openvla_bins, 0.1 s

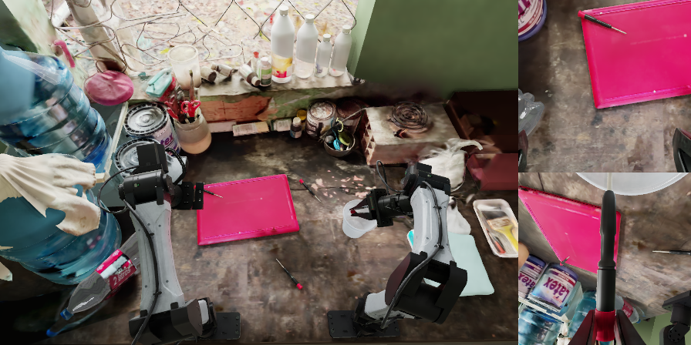R 280 114 844, -63 24 74, 12 97 -21, 13. L -208 69 778, 3 16 99, 100 -1 -3, 98. Camera 984, -3 -57 -82

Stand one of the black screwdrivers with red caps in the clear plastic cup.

130 128 128 128 126 130 0 128 128 128 128 128 128 255
